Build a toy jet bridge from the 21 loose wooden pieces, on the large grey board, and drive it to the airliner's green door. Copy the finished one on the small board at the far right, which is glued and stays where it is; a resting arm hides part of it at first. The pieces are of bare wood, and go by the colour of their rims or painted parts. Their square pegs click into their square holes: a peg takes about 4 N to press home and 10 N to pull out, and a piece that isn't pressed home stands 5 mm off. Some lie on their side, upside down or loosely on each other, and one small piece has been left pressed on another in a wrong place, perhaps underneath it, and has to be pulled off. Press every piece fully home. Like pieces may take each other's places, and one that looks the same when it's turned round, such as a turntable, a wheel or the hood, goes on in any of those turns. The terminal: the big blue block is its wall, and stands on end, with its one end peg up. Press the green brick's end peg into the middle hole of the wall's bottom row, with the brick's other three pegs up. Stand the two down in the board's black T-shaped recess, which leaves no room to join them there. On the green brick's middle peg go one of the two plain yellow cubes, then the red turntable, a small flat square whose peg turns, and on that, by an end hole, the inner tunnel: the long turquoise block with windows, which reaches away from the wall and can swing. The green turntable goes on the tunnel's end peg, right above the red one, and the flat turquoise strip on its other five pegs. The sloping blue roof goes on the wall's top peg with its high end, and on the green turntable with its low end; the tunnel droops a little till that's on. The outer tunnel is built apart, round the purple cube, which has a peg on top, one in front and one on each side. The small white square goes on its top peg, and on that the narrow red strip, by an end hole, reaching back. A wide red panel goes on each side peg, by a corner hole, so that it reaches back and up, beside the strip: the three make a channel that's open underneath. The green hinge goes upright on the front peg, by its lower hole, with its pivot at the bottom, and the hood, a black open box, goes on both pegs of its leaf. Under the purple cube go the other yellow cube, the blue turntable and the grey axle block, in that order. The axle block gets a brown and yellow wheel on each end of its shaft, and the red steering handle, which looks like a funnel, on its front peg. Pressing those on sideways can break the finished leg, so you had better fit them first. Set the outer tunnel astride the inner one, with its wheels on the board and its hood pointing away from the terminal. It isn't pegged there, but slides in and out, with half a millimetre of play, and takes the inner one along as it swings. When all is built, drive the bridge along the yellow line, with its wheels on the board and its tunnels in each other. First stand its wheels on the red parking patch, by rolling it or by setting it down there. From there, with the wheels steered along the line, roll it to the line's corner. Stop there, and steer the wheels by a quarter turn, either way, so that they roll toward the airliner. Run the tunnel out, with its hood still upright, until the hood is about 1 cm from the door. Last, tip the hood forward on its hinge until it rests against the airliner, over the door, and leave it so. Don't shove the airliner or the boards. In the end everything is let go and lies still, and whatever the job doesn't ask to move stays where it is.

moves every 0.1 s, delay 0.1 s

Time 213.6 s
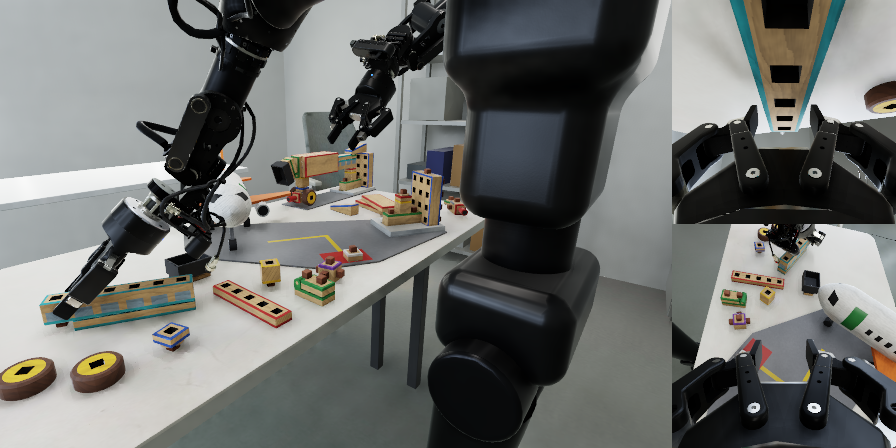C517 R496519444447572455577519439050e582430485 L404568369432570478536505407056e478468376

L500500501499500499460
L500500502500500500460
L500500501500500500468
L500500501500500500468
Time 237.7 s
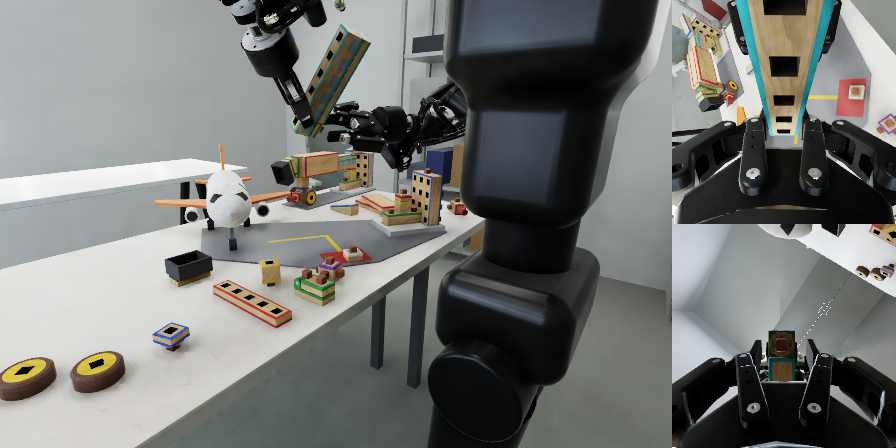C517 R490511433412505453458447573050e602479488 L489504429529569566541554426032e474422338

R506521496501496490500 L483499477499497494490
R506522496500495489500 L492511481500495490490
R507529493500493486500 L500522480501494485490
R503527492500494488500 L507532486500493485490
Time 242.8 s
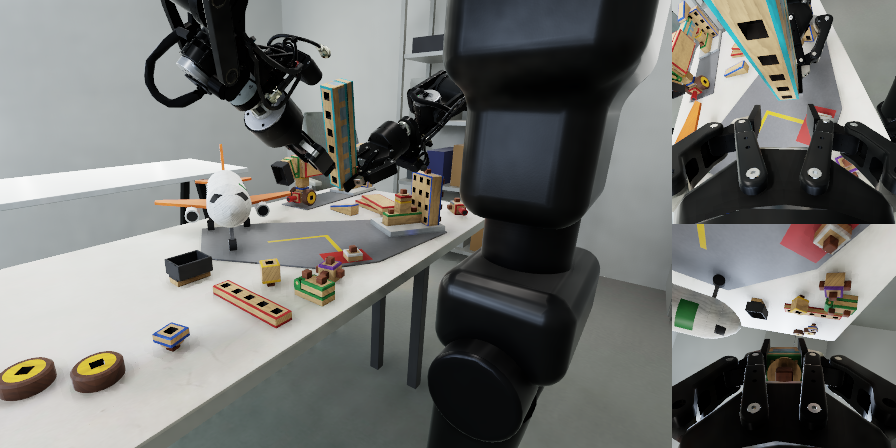C517 R500539433432556453435482573032e597470491 L494521421541557571566535434050e468440334

R523508524508506486490 L481478474
R514504515505504492490 L488486483
R515504517505505491490 L494494495
R521507523507507487490
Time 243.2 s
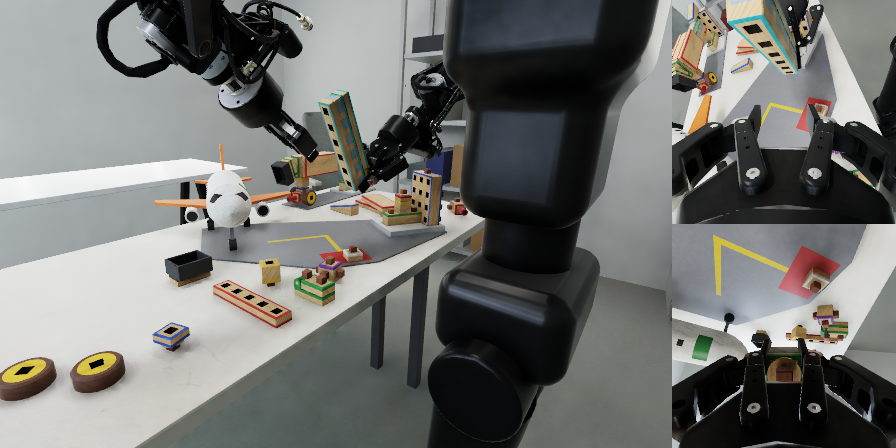C517 R508542441440570463438487577032e600464492 L489515415540557572567536435050e470437325

R524506527510508486490
R524505527510508487490
R523503527509508488490
R523503528510509488490
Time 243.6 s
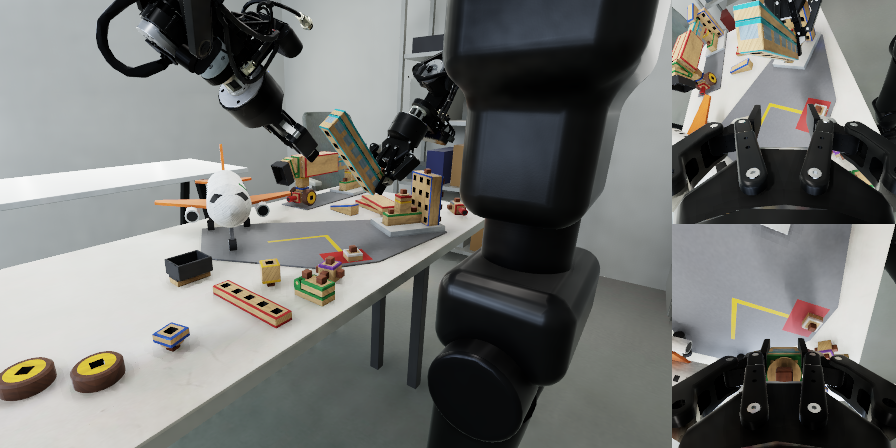C517 R521546454454587482446489583032e600458493 L489515415540557572567535435050e470437325

R524502528510509488490e494477501
R525501527510509488490e485463500
R525499531512509488490
R524497530512509489490
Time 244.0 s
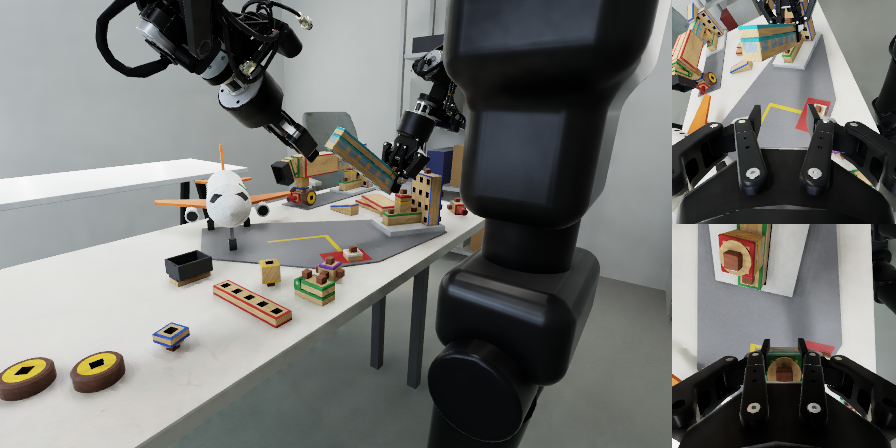C517 R531548464468595497455487589032e597449493 L489515415540557572567535435050e470437325

R525497527511509489490
R523497524510509490490
R514497517507505494490
R512497513505504495490
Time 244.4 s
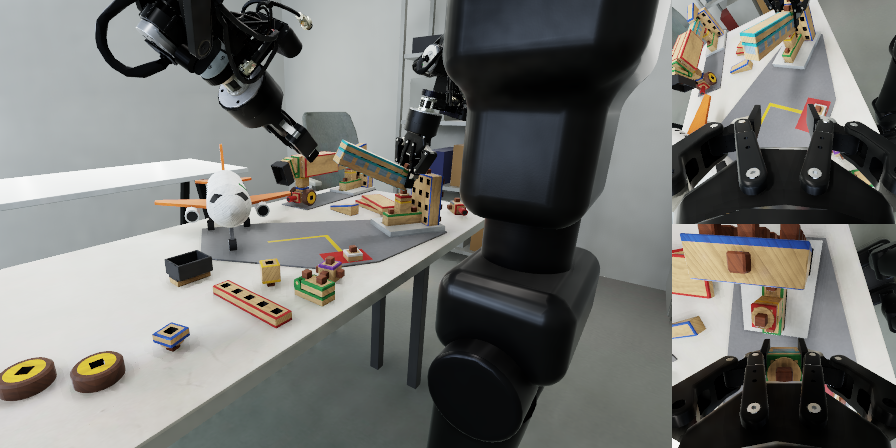C517 R541547473481597512464482592032e592439491 L489515415540557572567535435050e470437325

R514498513505506494490e488482492
R512498513505505495490e487482491
R509497512505503496490
R508498510504503497490
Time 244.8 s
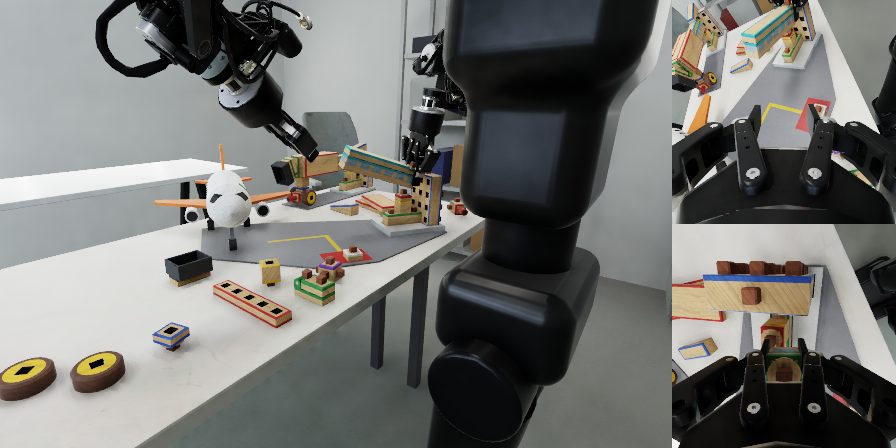C517 R546546477489598518470479593032e588434489 L489515415540557572567535435050e470437325

R504499506502502498490
R503502505e487487491
R502504506502501499490e483486488
R503503508504501498490
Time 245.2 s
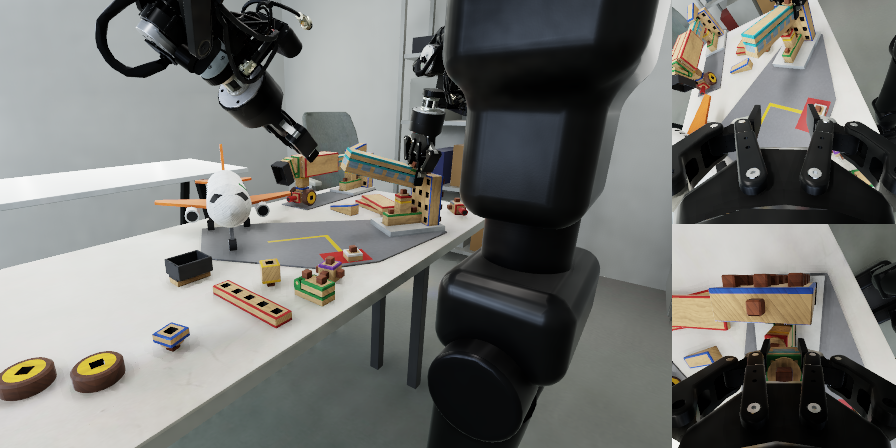C517 R548547479492598520472479594032e585432487 L489515415540557572567535435050e470437325

R502504507503502498490
R502505506502502498490
R502503504e489493492
R502501502e491491492
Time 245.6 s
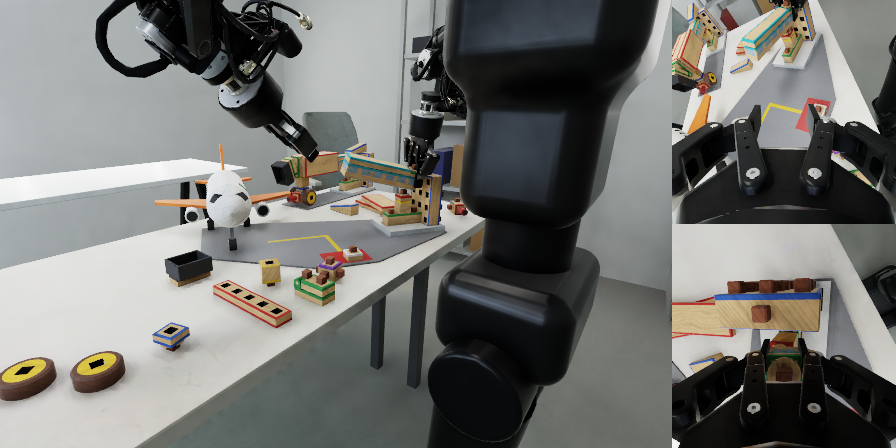C517 R549549480494597522474477594032e581430485 L489515415540557572567535435050e470437325

R500499503
hold
hold
R501500502
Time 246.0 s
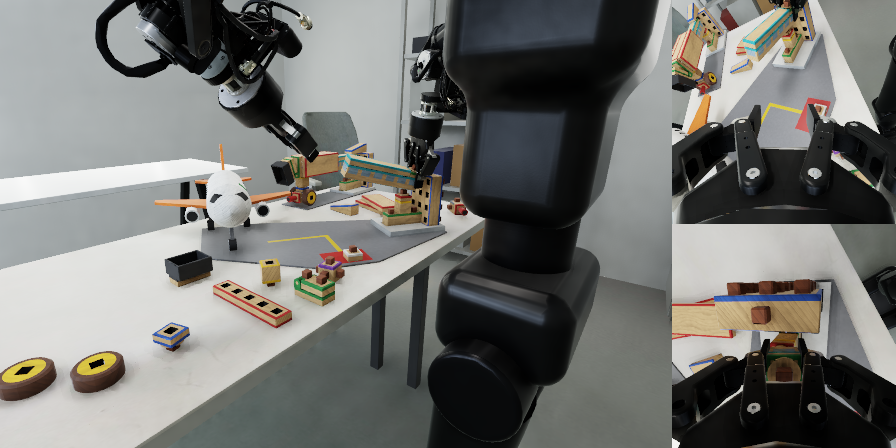C517 R549549481494597523473476593032e579429483 L489515415540557572567535435050e470437325

hold
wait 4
R499502501
R498504502499500501490
R499506501
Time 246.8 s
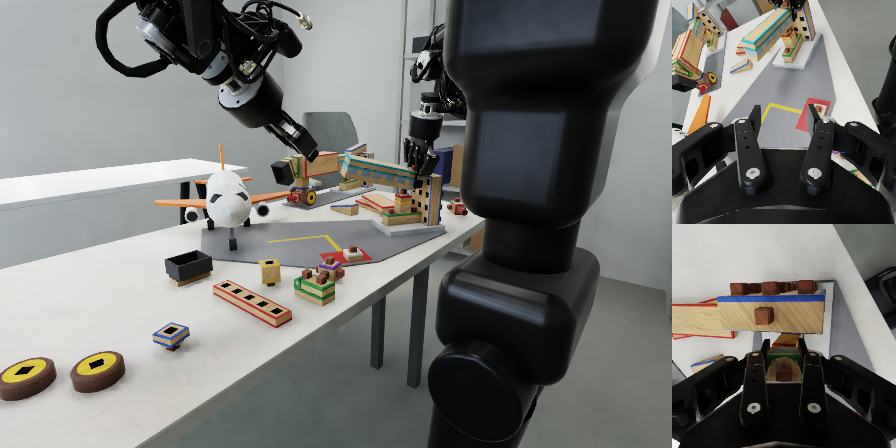C517 R548549482493597523473476593032e579428483 L489515415540557572567535435050e470437325

R500505501e487493489
R498502501e483489485
R495498504
R495499503
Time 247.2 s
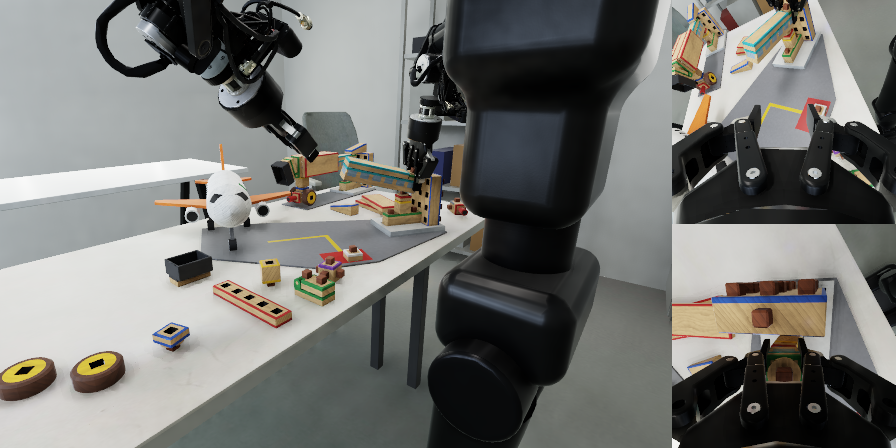C517 R547550482493597522474477594032e576427480 L489515415540557572567535435050e470437325

R496499502
R495498502e492494491
R493498503501499501490e490493490
R494498503
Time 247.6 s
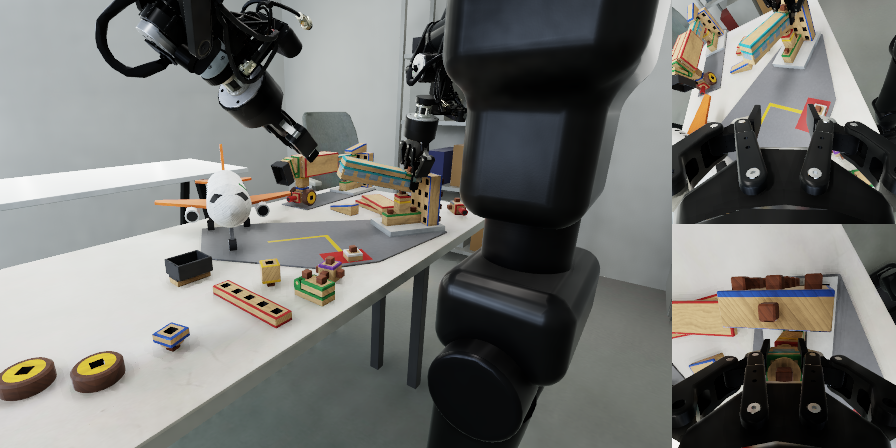C517 R546550483493597522473477593032e574426478 L489515415540557572567535435050e470437325

R497499501
R498499500
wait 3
R502498499
R504496498499500499490
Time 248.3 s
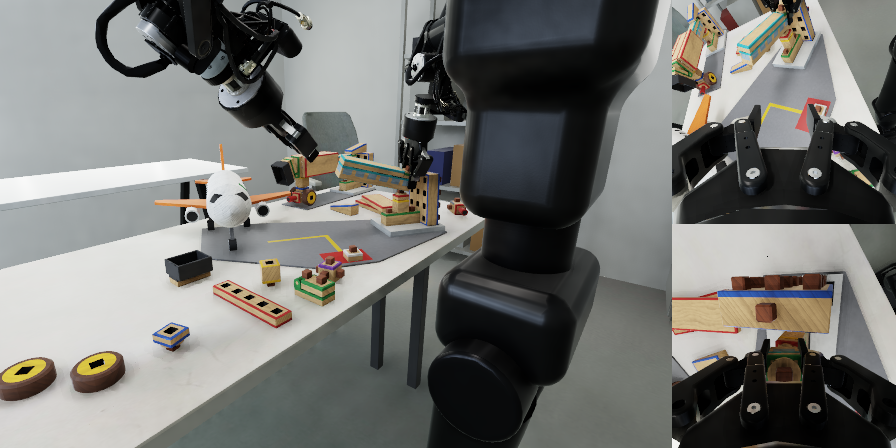C517 R545549483493597523473476593032e573425478 L489515415540557572567535435050e470437325

R509499496
R513503495
R511503496e496498496
R506504498e494499495
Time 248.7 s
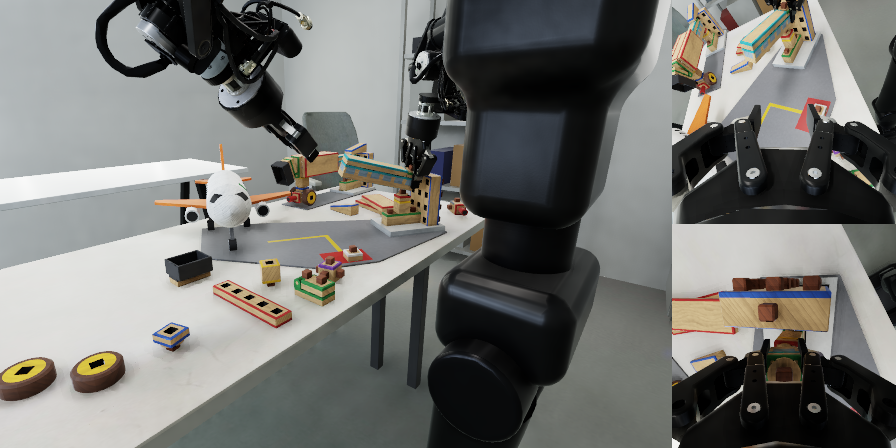C517 R548549482493597522473477594032e573424477 L489515415540557572567535435050e470437325

R502504500
R502505500
R502505501
R499503502
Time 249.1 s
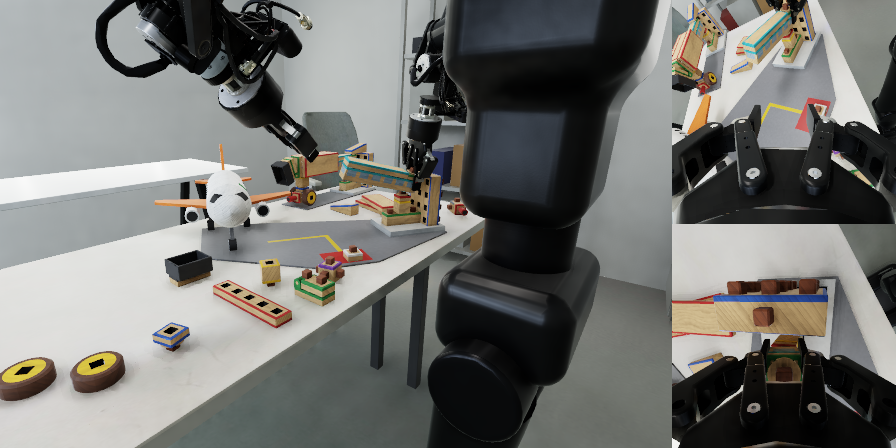C517 R547551482493597522473477593032e572424476 L489515415540557572567535435050e470437325

R497501502
R498501501
R496500501
R495499501500500501490
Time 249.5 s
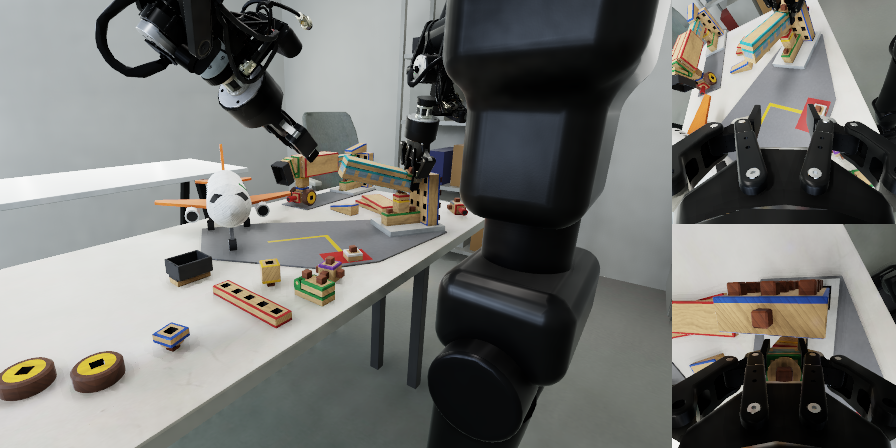C517 R547550483494597522473477593032e571424476 L489515415540557572567535435050e470437325

R493499502
R495499501e496498496
R497500499e496499496
hold
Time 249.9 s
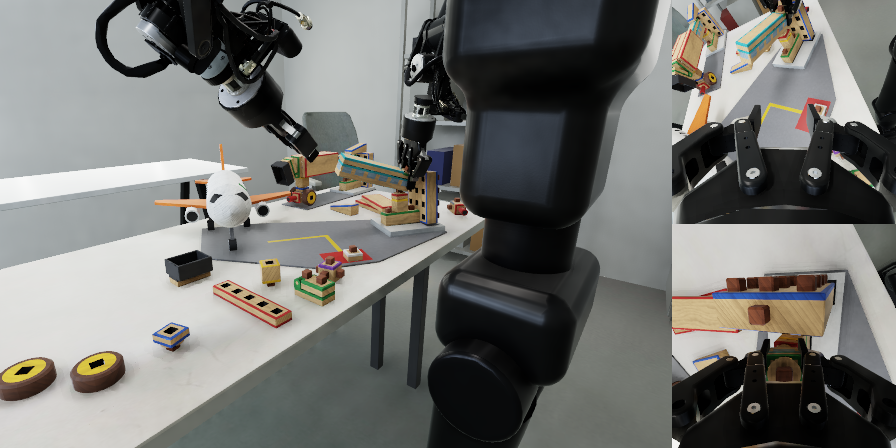C517 R545550484493597523473476593032e571424475 L489515415540557572567535435050e470437325

hold
hold
R503499498
R506497496
R509499495
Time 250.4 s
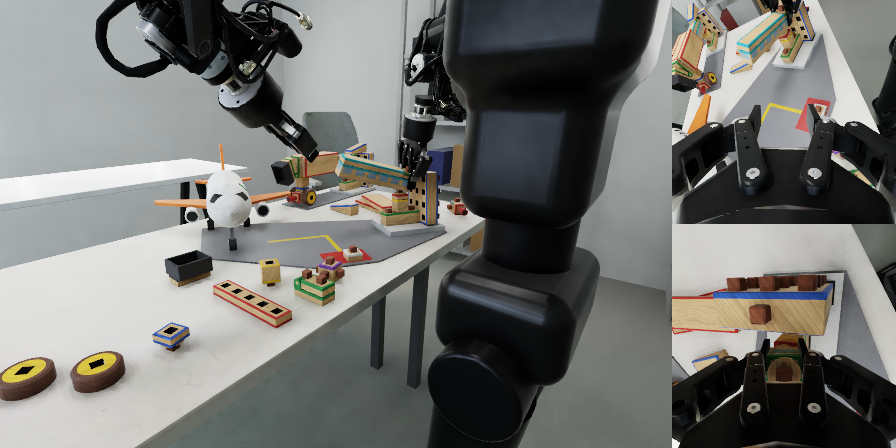C517 R545550483493597522473476593032e571424475 L489515415540557572567535435050e470437325

R512502495
R511503497
R506503499
R502504501
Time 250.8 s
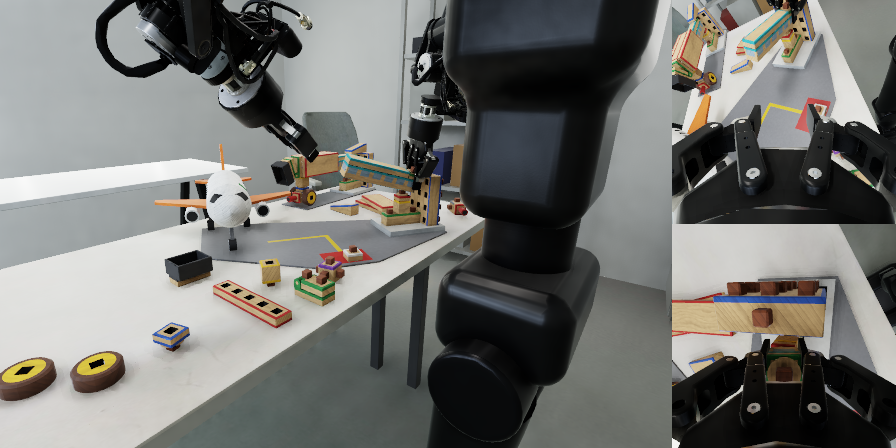C517 R548550482492597523473476593032e571423475 L489515415540557572567535435050e470437325

R501505501
R501505500
R499503502
R497502502
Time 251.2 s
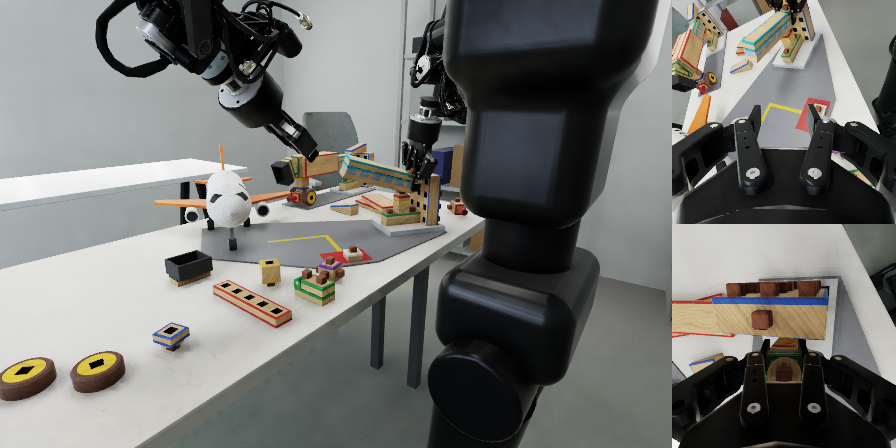C517 R547551483493597523473476593032e571424476 L489515415540557572567535435050e470437325

R497501501
R496500500
R494499501
R492499502
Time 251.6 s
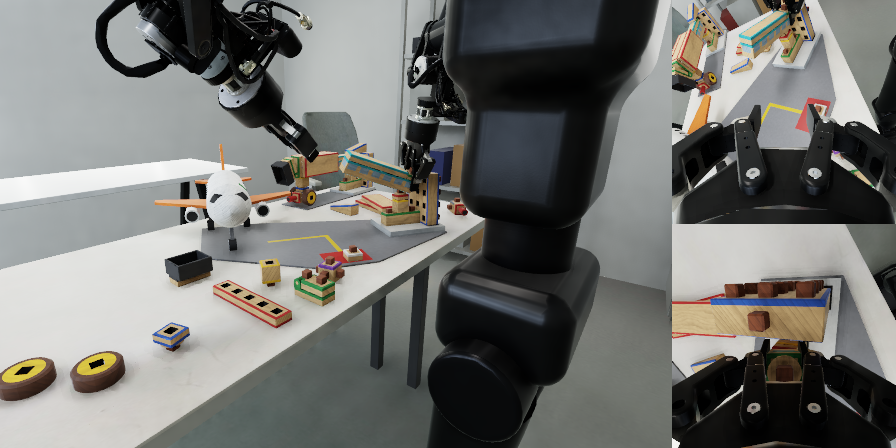C517 R546551484493597523474476593032e570424475 L489515415540557572567535435050e470437325

R494499500
R496500497
R498501496
R498501496
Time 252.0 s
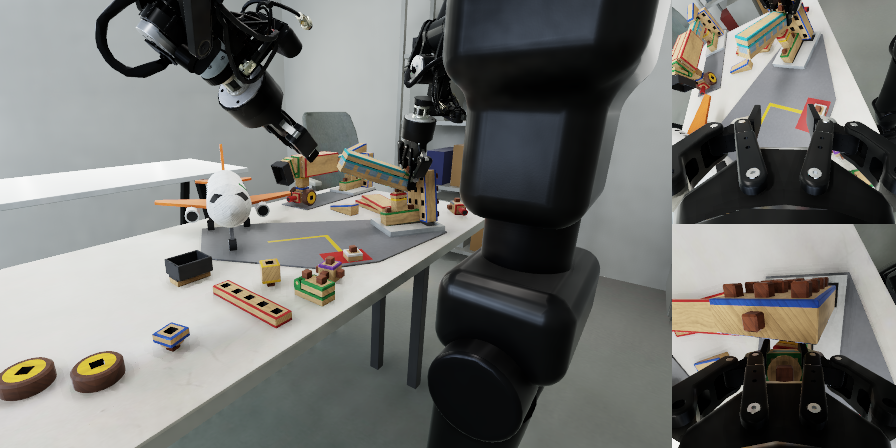C517 R545550485495597523473477594032e569425475 L489515415540557572567535435050e470437325

R498501496
R498501496
R498501496
R498501496
R498501496
R498501496
R498501496
R498501496
R498501496
R498501496496500494490
R498501496493500488490
R496500498492500487490
R496501497492500487490e479507483
R497503497492500487490e475510480
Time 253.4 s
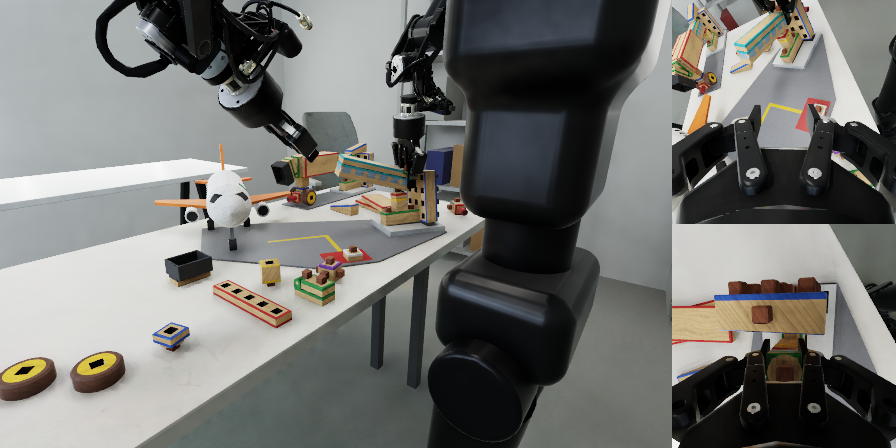C517 R547549484515598512471493595033e565427471 L489515415540557572567535435050e470437325

R497503497493499487490
R499505496496499493490
R502506494498500498490
R504506491e493500491
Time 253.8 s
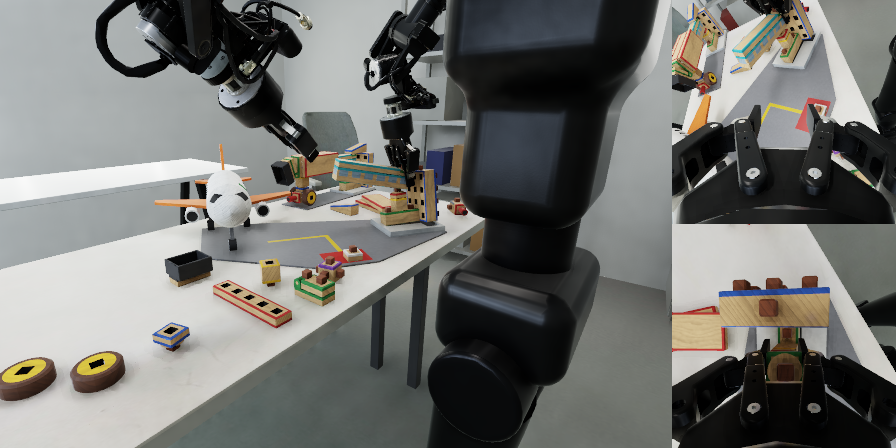C517 R547549485524597509470498595033e560429467 L489515415540557572567535435050e470437325

R505506490e492500489
R503504493
R500503495
R499502496
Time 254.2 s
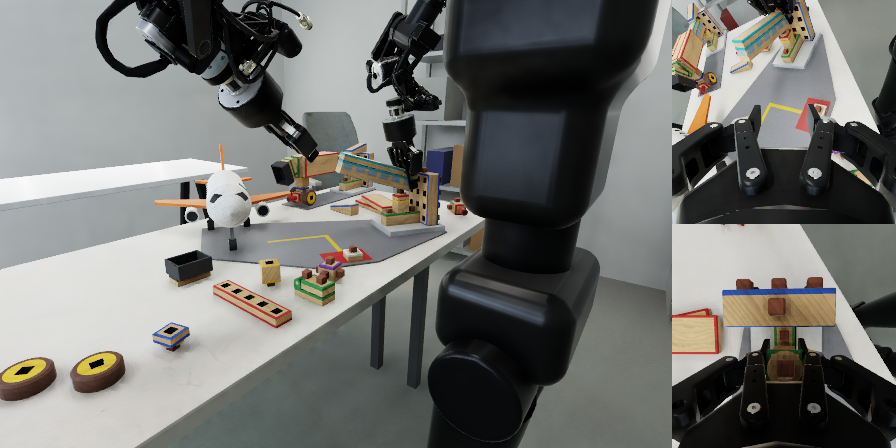C517 R548550483524597508470499595032e558429465 L489515415540557572567535435050e470437325

R500502496
R500502496
R500502497
R500502497
R500502496
R500502496
R500502496
R500502497
R500502497
R500502496
R500503498
R501504500
R501504499499502500490
R501504498500504501490
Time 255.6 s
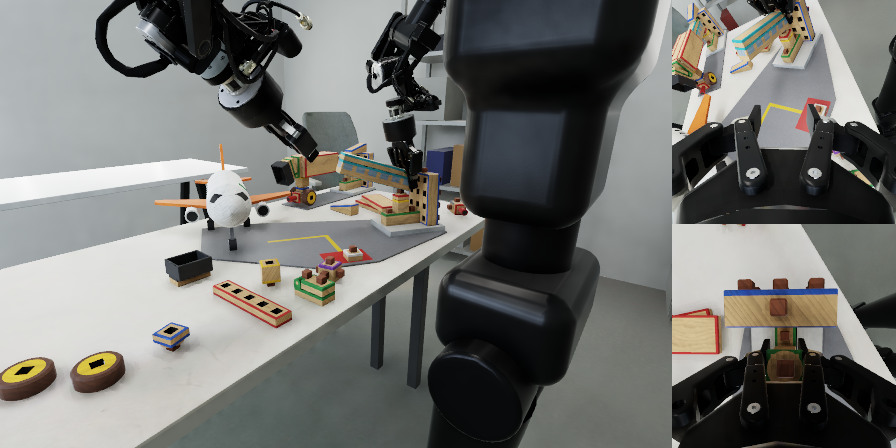C517 R548550483524597508471500596032e558429465 L489515415540557572567535435050e470437325

R501504497499505502490
R501503497497505502490e499501499
R500503498497500500490e497503497
R500502499498495498490
